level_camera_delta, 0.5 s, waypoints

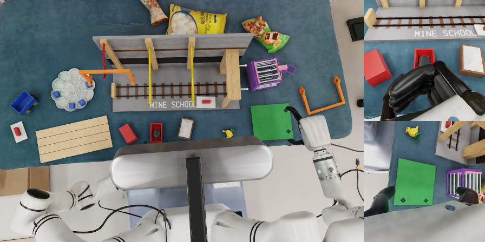R 367 978 135, -42 85 30, -17 -40 90, 105, tips -2 71 141, -9 166 143, -18 70 92, -34 75 80, -51 77 69. L -97 1086 80, 0 65 76, 100 0 0, 72, tips 1 84 133, 16 146 147, 20 69 88, 37 74 78, 53 78 69. Camera 1127, 0 99 15, 100 0 0

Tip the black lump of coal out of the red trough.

L501522527500500500497t500499500i500501500
